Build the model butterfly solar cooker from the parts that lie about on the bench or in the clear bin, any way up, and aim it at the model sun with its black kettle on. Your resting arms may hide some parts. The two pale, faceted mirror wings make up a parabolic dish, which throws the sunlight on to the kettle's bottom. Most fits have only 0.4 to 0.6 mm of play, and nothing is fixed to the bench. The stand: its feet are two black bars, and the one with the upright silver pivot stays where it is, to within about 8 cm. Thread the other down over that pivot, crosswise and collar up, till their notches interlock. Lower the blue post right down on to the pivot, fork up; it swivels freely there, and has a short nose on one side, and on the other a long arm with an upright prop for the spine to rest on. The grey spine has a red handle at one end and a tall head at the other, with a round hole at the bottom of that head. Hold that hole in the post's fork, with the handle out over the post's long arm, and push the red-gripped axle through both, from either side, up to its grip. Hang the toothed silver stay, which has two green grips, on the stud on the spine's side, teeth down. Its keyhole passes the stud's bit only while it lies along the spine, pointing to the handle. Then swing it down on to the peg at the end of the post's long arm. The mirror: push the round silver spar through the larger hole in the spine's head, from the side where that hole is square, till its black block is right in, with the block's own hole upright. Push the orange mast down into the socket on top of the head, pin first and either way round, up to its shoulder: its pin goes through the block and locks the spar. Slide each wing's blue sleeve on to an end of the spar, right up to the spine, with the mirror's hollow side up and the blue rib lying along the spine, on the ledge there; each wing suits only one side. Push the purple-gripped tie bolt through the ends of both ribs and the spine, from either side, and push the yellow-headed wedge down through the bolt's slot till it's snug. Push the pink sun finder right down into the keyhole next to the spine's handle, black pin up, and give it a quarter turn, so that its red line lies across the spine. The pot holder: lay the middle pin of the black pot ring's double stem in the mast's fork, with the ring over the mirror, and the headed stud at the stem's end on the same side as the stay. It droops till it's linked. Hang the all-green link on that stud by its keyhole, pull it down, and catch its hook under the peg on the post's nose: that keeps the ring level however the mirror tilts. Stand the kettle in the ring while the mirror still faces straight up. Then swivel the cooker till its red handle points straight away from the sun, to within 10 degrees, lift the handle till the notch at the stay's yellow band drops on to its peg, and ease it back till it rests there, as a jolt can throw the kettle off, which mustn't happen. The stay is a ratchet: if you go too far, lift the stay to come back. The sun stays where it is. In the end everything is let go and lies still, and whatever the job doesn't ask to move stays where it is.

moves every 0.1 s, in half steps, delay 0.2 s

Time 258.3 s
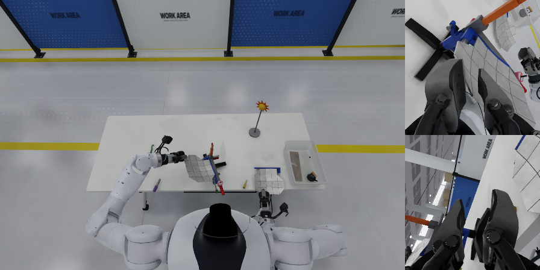C556 R581808357509492599529596505027e625751283 L474770395581544538558436450013e391744299

R546552482497526512500 L540504518516510504500
R544552481496524511500 L538502517514508503500
R536544484494520509500 L528502511507506503500
R527536491496516505500e476524469 L517502507506504502500
R520530493499514504500e473522466 L510504506
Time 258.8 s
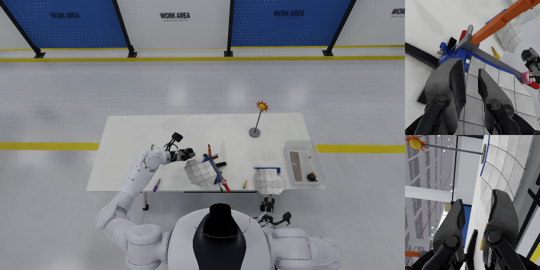C556 R592820353530497595518598498027e619759273 L485770398584542536555445436013e397747306

R521526491499512504500 L507504505
R516520493497508503500 L505502504502500501500
R510514497497506501500 L503502503
R507512498499504502500e482512469
R508512497499506502500e479514461
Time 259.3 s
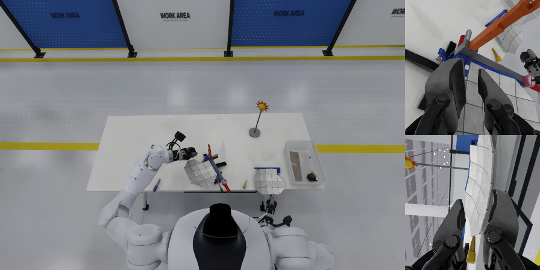C556 R596827351539500592515599494027e614763268 L487770399584541536554448434013e399748307

R514514491497508501500
R510514496497506501500
R507512498
R502506501e485506477
R502500501e488506476
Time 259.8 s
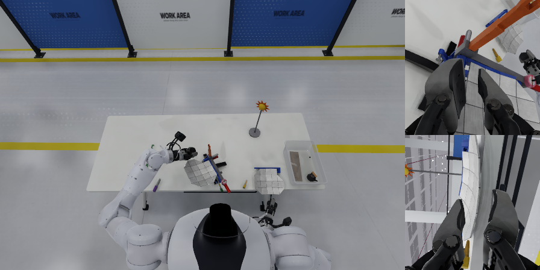C556 R598830350543502590513599492027e610765264 L488770399584541536554448434013e399748307

R506500496
hold
hold
hold
hold
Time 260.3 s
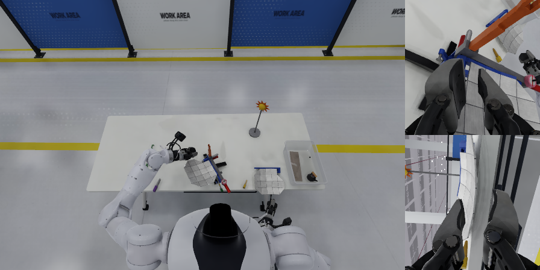C556 R598830350544502590512599491027e609766261 L487770399584542536554448434013e399748307

R508500512
R513500522
R519498533499502502500
R521498539e491506496
R521498540e487508495
R524502531
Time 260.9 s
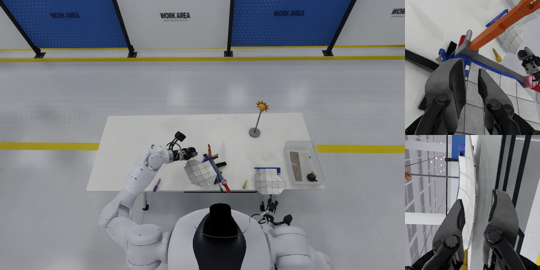C556 R600830355543503590511599491027e609766263 L487770399584542536554448434013e399748307

R519502523
R512500520
R506502511
R506500507
R503500503
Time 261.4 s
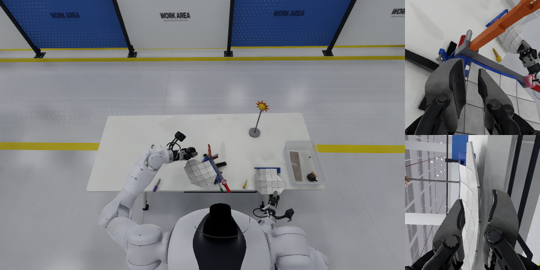C556 R604830362544503590511599491027e608767264 L487770399584542536554448434013e399748307

hold
R501500503500500500473
R502500501500500500473
R502502501500500500484
hold
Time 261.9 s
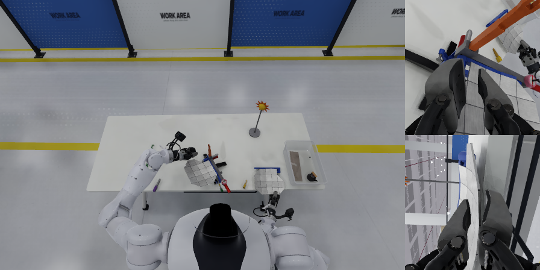C556 R604830363544503590511599491009e608767264 L487770399584542536554448434013e399748307

hold
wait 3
R499494497
R497488497
R498478495
R498472495
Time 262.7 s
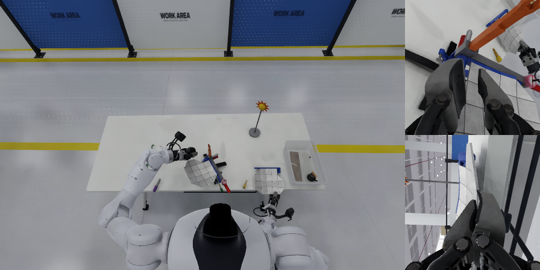C556 R604830363544503590511599491002e608767264 L487770399584542536554448434013e399748307

R497468497e511488478
R496468499e509490478
R499474497
R498478499
R496488499
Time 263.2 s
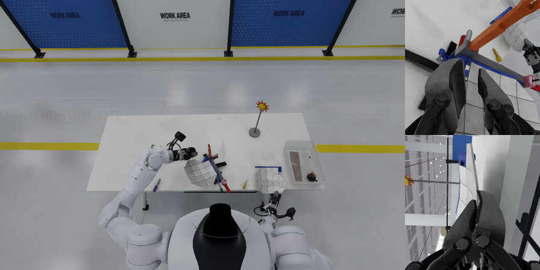C556 R604824362544504590511599491002e611765261 L487770399584542536554448434013e399748307

R497494501
hold
R498496499
hold
hold
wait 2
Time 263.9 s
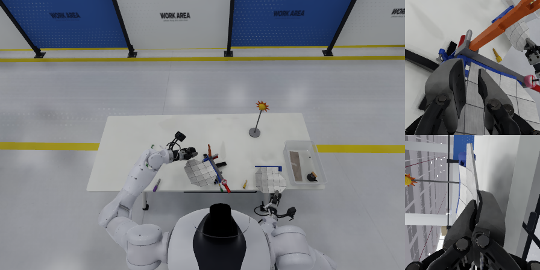C556 R604822362544503590511599491002e612763260 L487770399584542536554448434013e399748307

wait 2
R494492509497492497499 L504500500510502502500
R487484516495484496499 L509498499518504503500
R480476524493476495499 L516498493525508501517
R472472528491470494499 L516498491532508502517
R470468531491466494499 L519500490533508503511
R469464535491464494499 L520498488535510503500
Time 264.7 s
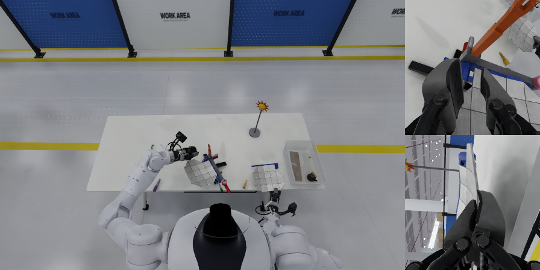C556 R601818365532506595516598489002e618759261 L489769400584537540553460425023e399749306

R470462538490464492499 L519498490535510503500
R470460538490464492499 L522498489535508503500
R471460536492464493499 L522500489531508504500
R471460536492464493499 L520500488527508502500
R471460536492466493499 L514498493521506502500
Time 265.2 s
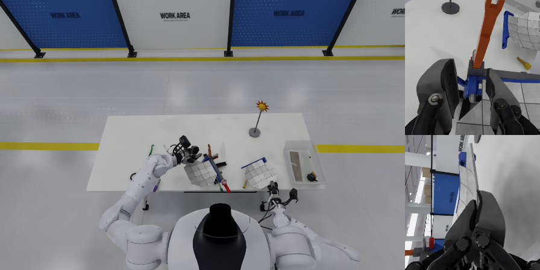C556 R594810373501514599527595486002e629746266 L493769399586526545549489413029e399752303

R472458538492466493499 L509500493513504501500
R472458538492466493499 L507500494506502500500
R476456540492466493499 L504502495
R476456540492466493499 L503500497
R477454542494466493499
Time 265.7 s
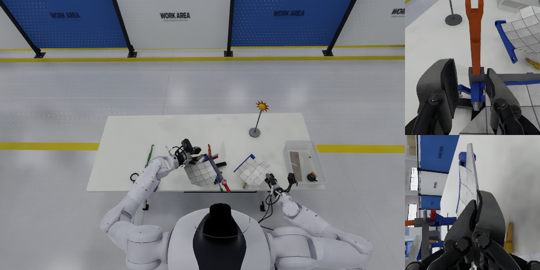C556 R586802381471525592538592488002e635735271 L495768399587521545546502411029e400753302

R477456541494466493499
R481456542492468493499
R481456542492468493499
R478454545494468493499
R480454546494468493499
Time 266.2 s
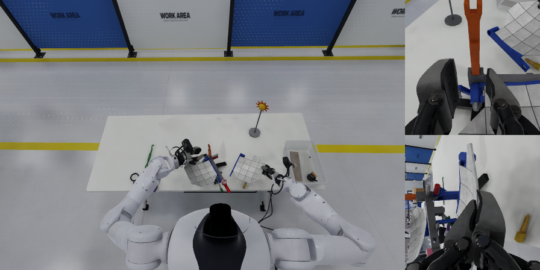C556 R578793389445536575547588493002e636732277 L496768398587521545546502411029e400753302

R480454546494466493499
R480452546494466493499
R479454543492468493499
R481458542494470493499
R483462536495474496499e463514571
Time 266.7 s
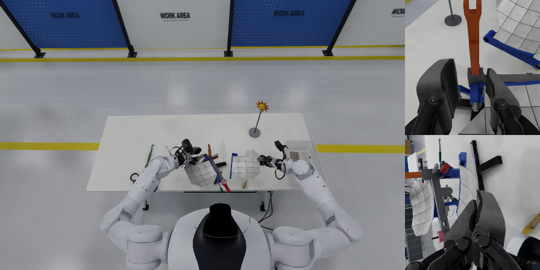C556 R572784397427546551554584503002e631737290 L496768398587521545546502411029e400753302

R488470530495482496499e466508560
R490474526496486499499
R492478520498488499499
R491484516498490499499
R493488512496490499499
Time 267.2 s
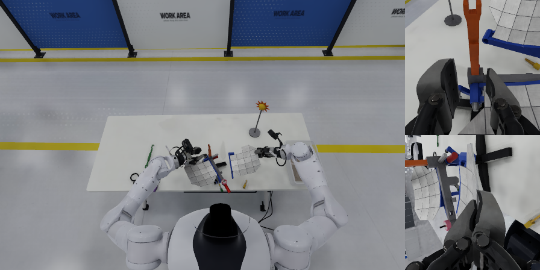C556 R568778403421551533557582510002e624739305 L496768398587521545546502411029e400753302

R493486512496490499499
R493486512498492499499
R493486512498492499499
R493490508498494499499
R496494505
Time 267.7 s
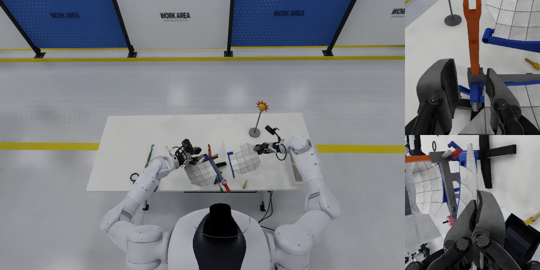C556 R566775406419553525557581513002e620738313 L496768398587521545546502411029e400753302

Re505488504
Re505488504
hold
R499496502
hold
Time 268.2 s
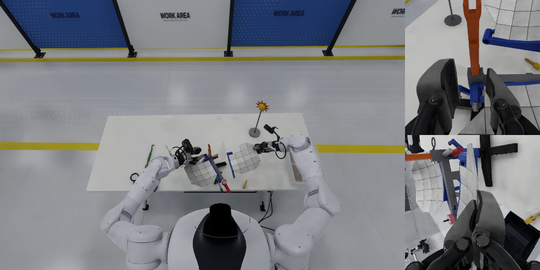C556 R565775406419554523558581513002e619736315 L496768398587521545546502411029e400753302

hold
hold
hold
hold
hold
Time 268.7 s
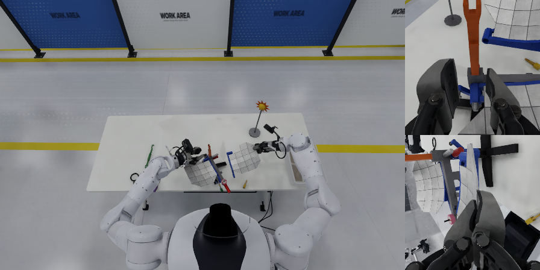C556 R565774406419554523557581513002e619736315 L496768398587521545546502411029e400753303

L515504506
L530506512501502498500
L534506518
L529504518
L526504517
L518504514
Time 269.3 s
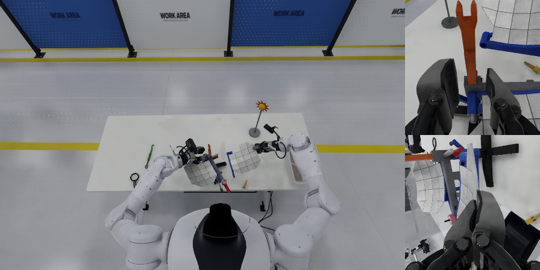C556 R565774406419554523557581513002e619736315 L501770400588521544544502410029e404755305

L515502512
L511502511
L511502511
L511504511
L507502509
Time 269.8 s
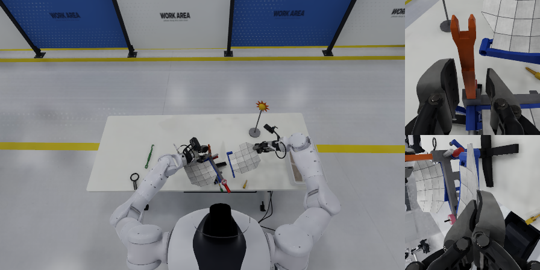C556 R565774406419554523557581513002e619736315 L506770402588520544544502410029e408757308

L503500508
L503500510
L502502507
L499502504
L496500505500498500471
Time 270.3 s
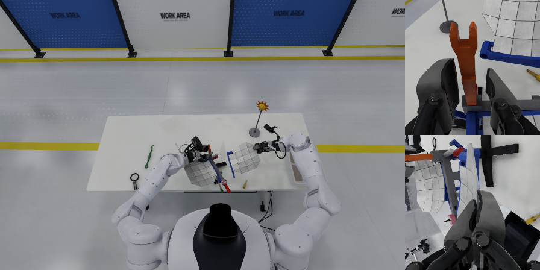C556 R565774406419554523557581513002e619736315 L508771403588520544544502410029e410757309

L496500505500498500471
L497500503500498500483
L499500502500500500488
L499500502500500500488
L499500502500500500488
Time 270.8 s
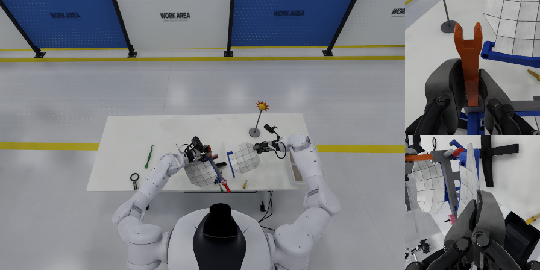C556 R565774406419554523557581513002e619736315 L508771404587520544545502411013e410757310

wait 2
L500500500500504500490
L500500500500508500490
L500500500500514500490
L500500500500518500490
L499500502500520500490
L500500500500522500490
L500500500500518500490
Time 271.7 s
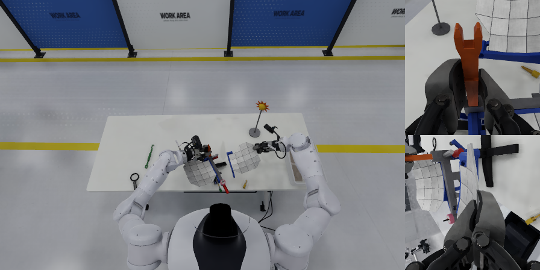C556 R565774406419554523557581513002e619736315 L508771403592520534535502406013e411755313

L499500502500516500490e501472530
L499500502500512500490e495470528
L497502501499508502490
hold
hold
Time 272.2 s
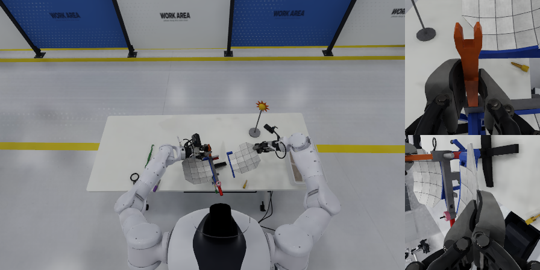C556 R565774406419554523557581513002e619736315 L508771403596520521521501402013e413750320

hold
hold
R483500500500498500499 L500500500500500500514
R468500500499494502499 L500500500500500500511
R456500498497492501499 L490498498500500500508
R458502498498494499499 L480494496e474476500
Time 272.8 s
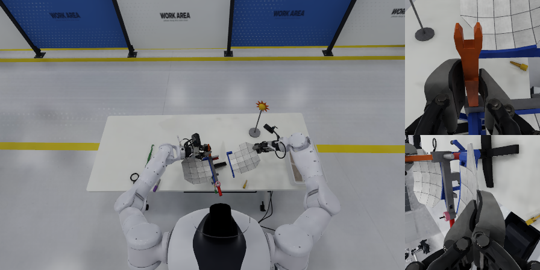C556 R564774407418553522557581514002e618736315 L508771403596520520520501402018e412749320

R467502497 L463492490504500501500e459468495
R470500499500496500499 L454490486507500505500
R482502497 L458492481511500511500
R492502499 L466494478516500515500
Re505486504 L481496473522500520500
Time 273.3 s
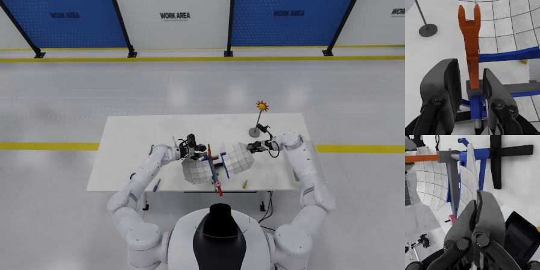C556 R555774406417553519556581515002e616736318 L501770401595522521521505402023e405745319

Re507484503 L492500471528500522500e459470479
R503504499 L502500468528502522500e464468483
L503500471522502520500
L503498477517502516500
L502500479516502513500
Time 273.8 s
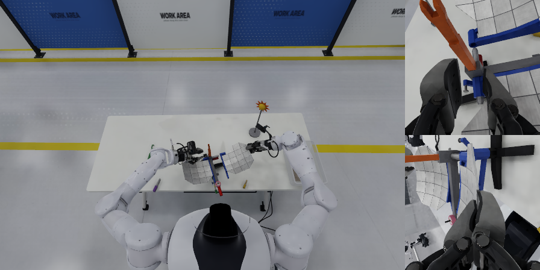C556 R555774407418553519556581516002e616735318 L497770396590533528519529406023e396740313

L501502481516500513500
L504502480515500512500
L503502482511502511500
Re506486502 L502500484510502508500
Re506486502 L501500492505500504500
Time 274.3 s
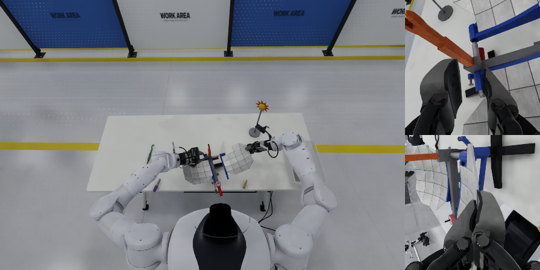C556 R555775406417554518556581515002e616735318 L497770393585540533514544411023e393737311

L503500493
L501500496
L501500496
L501500496
L501500496
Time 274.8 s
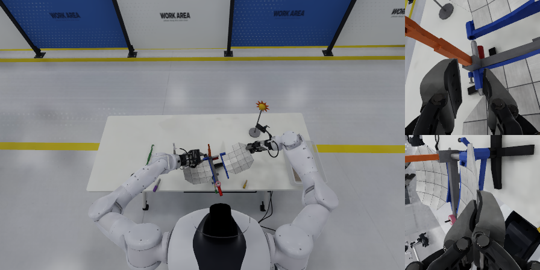C556 R555774406418554518556581515002e617733319 L497770392584541535513547413023e392737310

L501500496
hold
hold
hold
hold
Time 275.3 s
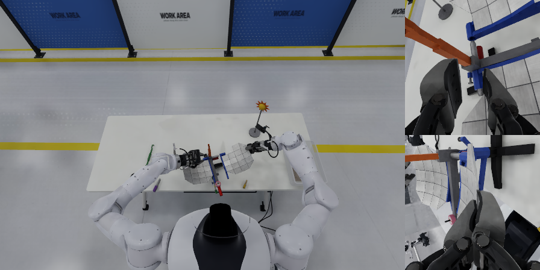C556 R555774406417554518556581515002e617733319 L497770391584541534513547413023e392737310

hold
R496500500
R491500501500498500499
R486502499
R483502495
R487502495
R485504494
R485506494
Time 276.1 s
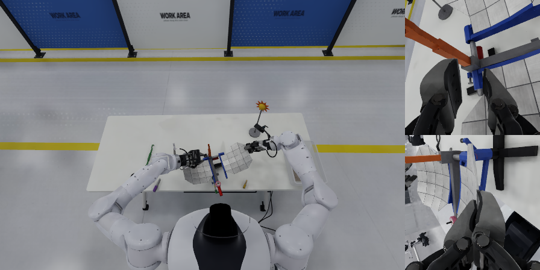C556 R553774406417553518556581516002e616733319 L497770391584541534513547413023e392737310

R485504494
R485504494
R483504495
R485504494
R487502495
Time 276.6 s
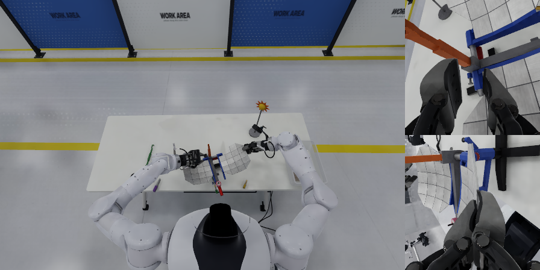C556 R550774406417553518556581516002e616733319 L497770391584541534513547413023e392737310

R487502495e501494503
R491502496
R497502497
hold
hold
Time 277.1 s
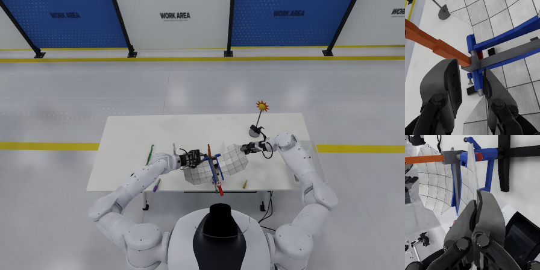C556 R548775405417553518556581516002e617733319 L497770391584541534513547413023e392737310

hold
R497502501499498502499
R496502505501496503499
R490502503
R487500499
R490500498
R488500497
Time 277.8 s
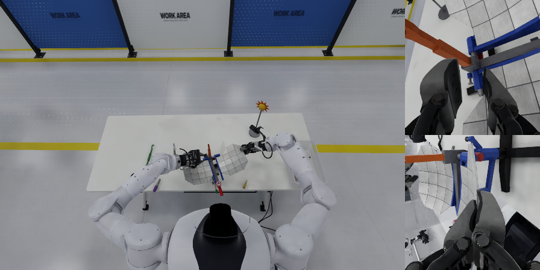C556 R547775405416552516555582517002e616733320 L497770391584541534513547413023e392737310

R486500497
R488500497
R488500497
R486502497
R484502496
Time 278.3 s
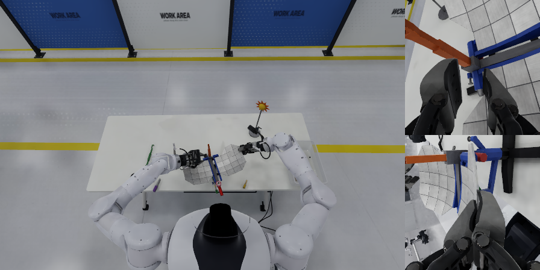C556 R544775405417553517555582517002e616734319 L497770391584541534513547413023e392737310

R486500497
R490500498
R492500499
R494500500
R496500500
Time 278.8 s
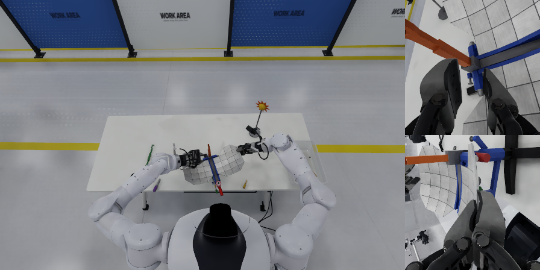C556 R542775404417553517555582517002e616734319 L497770391584541534513547413023e392737310

R496500500
R496500500
R500500500
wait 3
R500500500500500500518 L491490512498492499500
R500500500500500500518 L482480523497482501500
R509496499500500500514 L467474534495474502505
R519490497 L457470537491468501505
R539480494 L446478539488464502500
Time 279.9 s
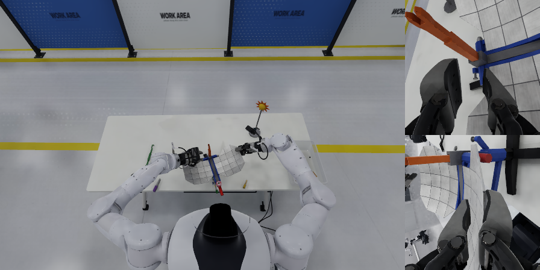C556 R541775404416552516555582517017e616734319 L494768394581542541520545413023e391736309

R550470492 L441488535488466502500
R556464494 L434504525486466503500
R554464494 L430516519484466502500
R534478496 L458512509490480503500
R522486500 L460518503490482503500
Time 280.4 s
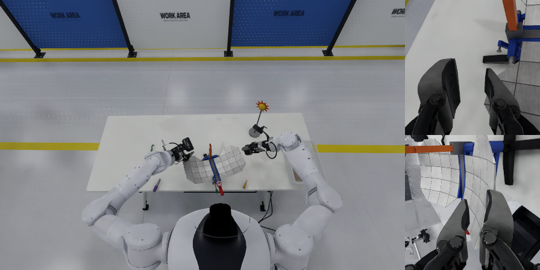C556 R551769402416552516554582517018e620731316 L479766403564549558547535419027e388733306

R516488498 L448528501487476501500
R518490498 L451528500488480502500
R511494500 L453530494487480501500
R506498500 L445536491484478502500
L445538491486480503500
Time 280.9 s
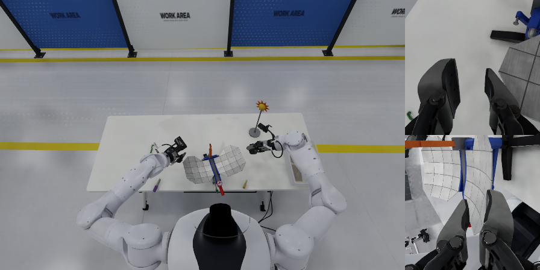C556 R556766401416552516554582517018e622730315 L468772404552557564561527426027e385731302

L449540488486480503500e493504480
L449546482484480502500e494504478
Re504486501 L448550479482480502500
Re504486501 L447550477484480502500
R502504501 L447550477484480502500
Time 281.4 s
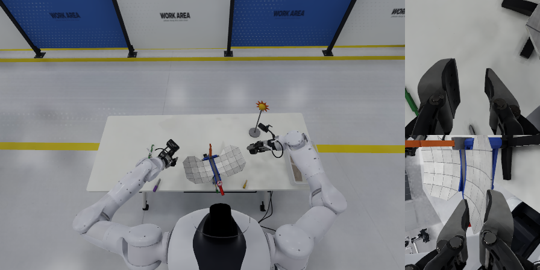C556 R556765401416552516554582517018e622729315 L454782400539566564574519435027e383731297

L446554472482482502500
L464536482488488502500
L463538479488488502500
L461544474487486501500
L451554467484482502500
